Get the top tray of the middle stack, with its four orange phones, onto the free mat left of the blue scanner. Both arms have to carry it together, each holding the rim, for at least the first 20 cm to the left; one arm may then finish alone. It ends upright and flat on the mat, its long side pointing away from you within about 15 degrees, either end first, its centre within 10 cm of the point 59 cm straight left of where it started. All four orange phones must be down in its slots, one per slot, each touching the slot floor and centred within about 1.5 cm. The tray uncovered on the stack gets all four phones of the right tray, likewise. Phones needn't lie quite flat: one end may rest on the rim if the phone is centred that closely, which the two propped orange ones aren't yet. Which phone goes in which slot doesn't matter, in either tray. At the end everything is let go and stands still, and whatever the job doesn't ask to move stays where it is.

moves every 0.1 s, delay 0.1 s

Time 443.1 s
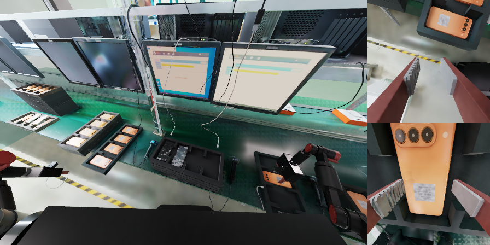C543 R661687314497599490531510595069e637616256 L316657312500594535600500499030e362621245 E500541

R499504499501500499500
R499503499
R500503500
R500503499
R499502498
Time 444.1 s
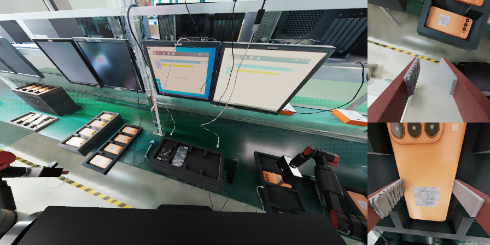C543 R661689312498600492530508595069e636617253 L316657312500594535600500499030e362621245 E500541

R499500496
R499501497
hold
R500500499
hold
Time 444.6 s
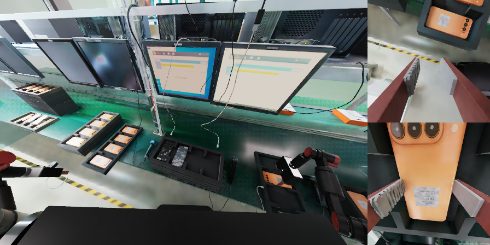C543 R660689312498600492530508595069e636618252 L316657312500594535600500499030e362621245 E500541

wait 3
R500501499
R499502499
R499503499
R500503499
hold
R500501498
R499501498502500500495
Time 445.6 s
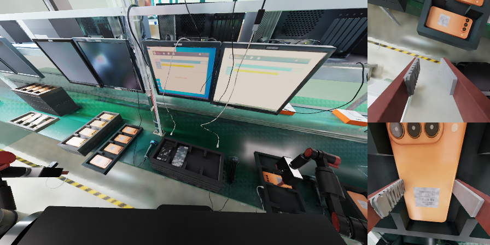C543 R660690311498600492531508595069e636618251 L316657312500594535600500499030e362621245 E500541

R499500498504500499495
R500500498504500499500
R500500499504500499506
R500499499505500498500
R500500498505500498500
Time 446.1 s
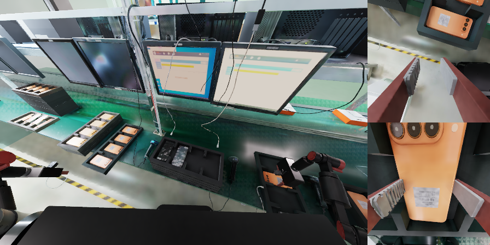C543 R660689311500600500531500595069e636619245 L316657312500594535600500499030e362621245 E500541

R499500498505500499500
R499499498506500499500
R500499497506500498500
R500499497506500498500
R499499498507500498500
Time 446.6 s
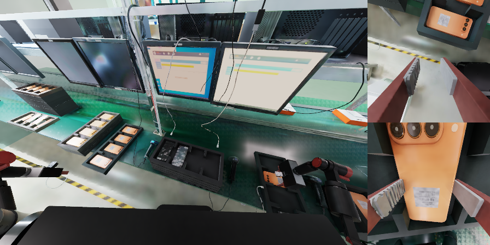C543 R660688311504599511531488594069e636621235 L316657312500594535600500499030e362621245 E500541

R499499498508500498500
R499499497507500498500
R499499497507500498500
R499499497507500498500
R499499497507500498500
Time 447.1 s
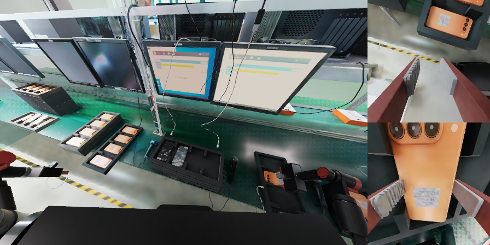C543 R660686310508596526529473592069e633622224 L316657312500594535600500499030e362621245 E500541

R499499497507500498500
R499499496507500498500
R499499496508500498500
R499499496508500498500
R499499496508500498500
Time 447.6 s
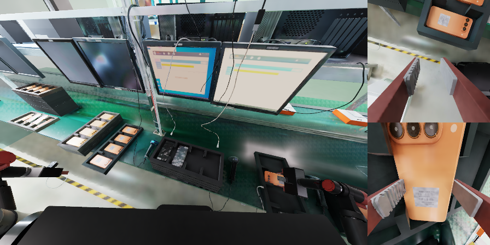C543 R659685310513591540528458586067e630622212 L316657312500594535600500499030e362621245 E500541

R499499496509500497500
R499499496509500497500
R498499496509500498500
R498499496510500498500
R499500495510500497500
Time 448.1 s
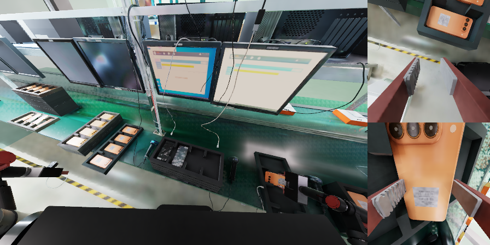C543 R659683309518581556525441577067e623621200 L316657312500594535600500499030e362621245 E500541

R499500495509501497500
R498500496509501498500
R499500497506500499500
R499500497505500499500
R499500497506500498500
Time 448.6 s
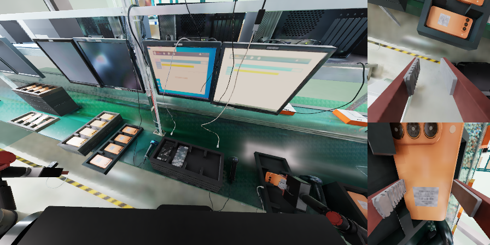C543 R659682307522570568522429567066e617619191 L316657312500594535600500499030e362621245 E500541

R499501497503500499500
R499501498
hold
R500502499
R500502499
R499501499
hold
R500502498
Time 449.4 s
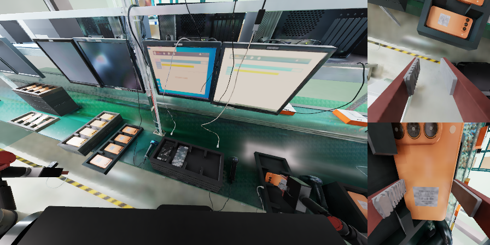C543 R659682307523567571521425563066e616618188 L316657312500594535600500499030e362621245 E500541

R500501498
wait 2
R499502499
R499502499
hold
R499500495
R498498492498500501500
R497497491497500501500
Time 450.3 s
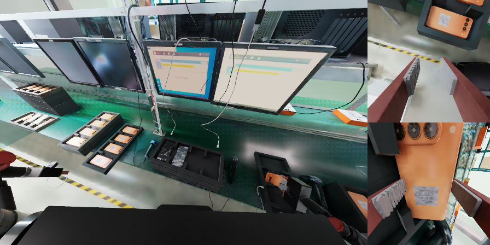C543 R658681306523567571521426564066e616618187 L316657312500594535600500499030e362621245 E500541

R497497491
R498498490497500501500
R497498490497500501500
R497497491497500500500
R497498490497500501500
